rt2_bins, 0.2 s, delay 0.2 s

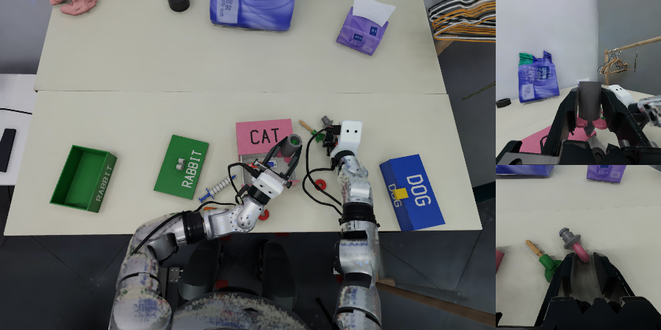R 476 -166 11, 81 12 -57, 14 -99 -1, 28. L 355 -35 166, 88 -38 28, -37 -92 -9, 30. Camera 146 34 691, 27 2 -96, 19 -98 3

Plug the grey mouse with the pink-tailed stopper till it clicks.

0 128 129 128 128 128 128 166 128 128 128 128 128 128 255
